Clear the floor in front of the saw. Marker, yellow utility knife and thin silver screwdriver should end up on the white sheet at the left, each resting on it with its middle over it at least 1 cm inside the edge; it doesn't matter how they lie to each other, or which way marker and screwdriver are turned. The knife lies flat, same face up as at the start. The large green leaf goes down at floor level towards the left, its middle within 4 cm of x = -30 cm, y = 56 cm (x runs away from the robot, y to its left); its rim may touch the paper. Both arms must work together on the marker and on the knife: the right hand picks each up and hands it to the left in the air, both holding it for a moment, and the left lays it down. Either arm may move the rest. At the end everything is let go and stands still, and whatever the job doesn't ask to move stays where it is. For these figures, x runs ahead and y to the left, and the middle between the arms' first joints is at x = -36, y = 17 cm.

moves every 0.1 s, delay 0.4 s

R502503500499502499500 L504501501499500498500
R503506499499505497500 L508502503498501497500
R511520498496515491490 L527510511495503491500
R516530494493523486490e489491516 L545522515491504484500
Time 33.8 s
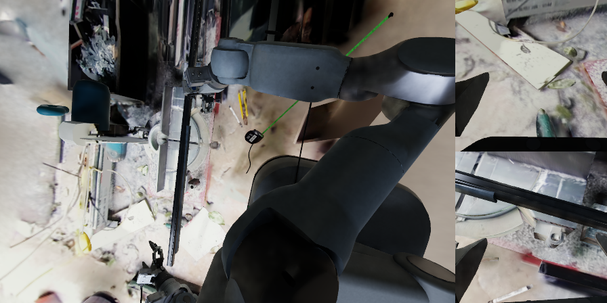C601 R440682284446583486476501597102e562592267 L379682127421557524531502595102e520629071

R520540491491530481475e472467543 L559532523489505480500e463487452
R530549492491533475480 L565540526488506478500e413479422
R540558491489538472469e453488539 L575550526484509475500e385481436
R543562493489542469478e454513524 L582555525482510472500e388494474
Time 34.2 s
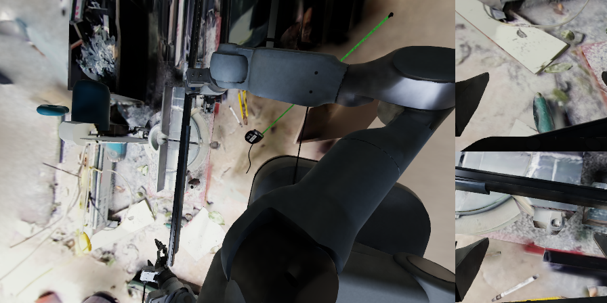C601 R443687284452587490493507600097e560593268 L386687129429567521533505594102e517628069

R543562494489543468469e459536507 L584558522480511471500e403506506
R540560493488543469479e463550495 L578555521481511473500e422516531
R527547494491534477485e469542493 L557543519486509480500
R513531499495522486494 L542535515489506485500
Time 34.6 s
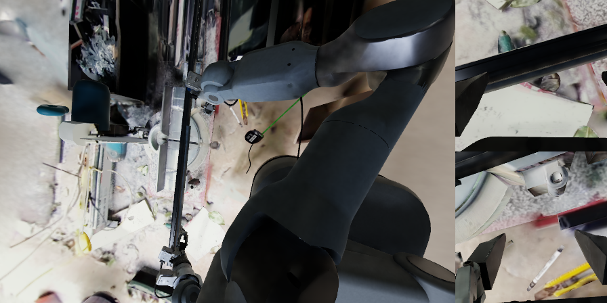C601 R450703281472596494538516591065e549588280 L410701140454587514539506592102e494625053

R505515503498511493500 L523522507493503492500
R502507502499504497500e488494509 L508510502497502497500e478499509
Re491488511 L501504498e482495501
R502500503 L496501498
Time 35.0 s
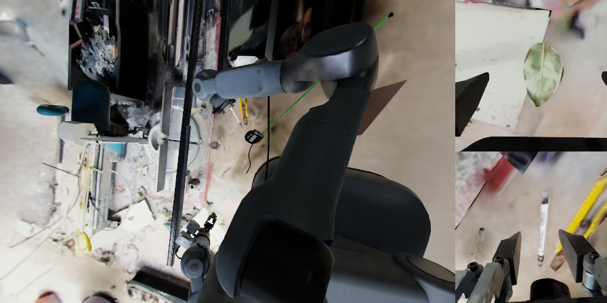C601 R463724278506599485584503554037e536601281 L443723150492600495553508584102e466630062

hold
hold
hold
R501501498 L501501498500501500460
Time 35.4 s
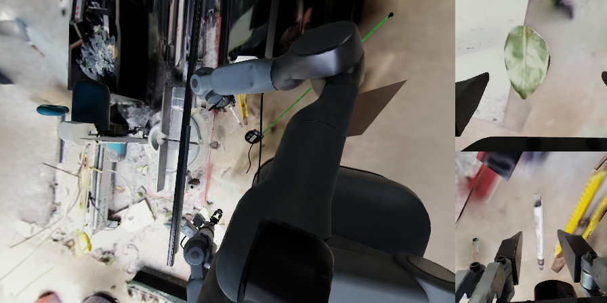C601 R464725279508598484586501551037e532602282 L445726150495600493555509583102e460631066

R501502497 L502501498500502500460
R503509494500499500500e494495505 L504505498500504500460e483493500
R504516491500498500500e492497505 L506509498500505500464e477491501
R506521496 L502515496499504501476
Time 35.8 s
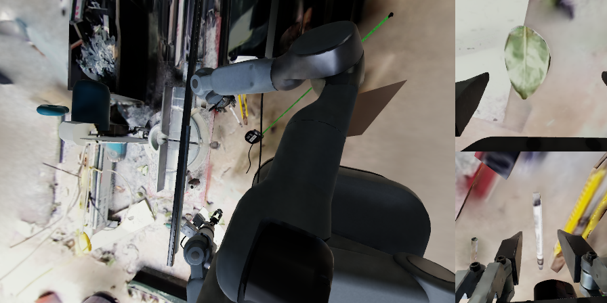C601 R464726279508598484586501551037e531602282 L445726150495600493555509583091e459630066

R503524499 L501519498499502501488
R501518500 L501519499e485498508
R500512500e490500504 L501517500e480495508
R500505501e490493508 L497512499
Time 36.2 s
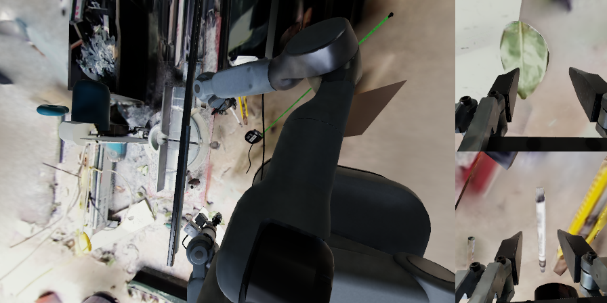C601 R465731276508599485585502553037e529602283 L446730149494600493560509580039e454628066

R502502503 L499508499
R501500502500500500463 L500503500500500500474e485494504
R500500501500500500463 L500501500500500500474e480492505
R500500500500500500476e495494505 L500500501500501500482
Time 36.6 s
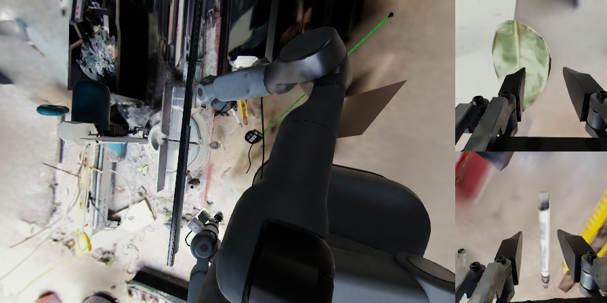C601 R465736276507598484585502552037e527605282 L447736149494600493560509580037e449628068

R501500500500500500491e495494505 L501500501500500500495
R501500501500499500491 L501495501500500500486
R499500500500500500491 L501490501500500500486
L500477501501500499487
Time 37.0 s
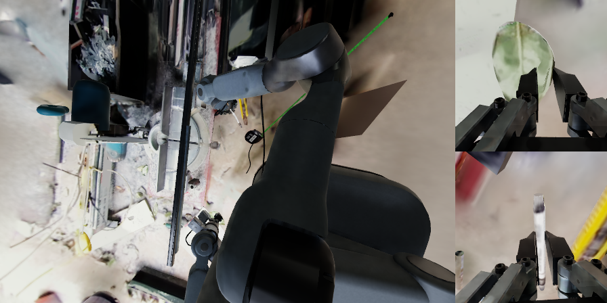C601 R465736276508598484585502552010e526603283 L447737149494600493560509580015e445626070

Re493492506 L498466501e481484494
Re492491507 L497471504e478484499
L498481504
L500492500
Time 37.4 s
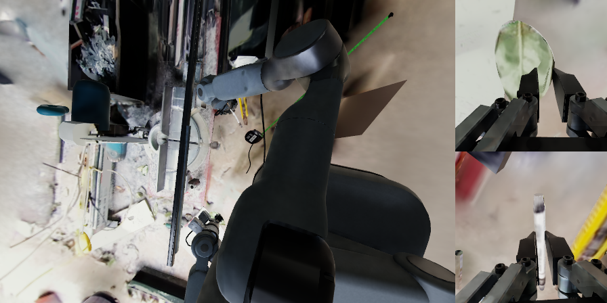C601 R465736276508598484585502552010e525602284 L448733148495600492560509580014e443624069

L500497500
hold
hold
hold
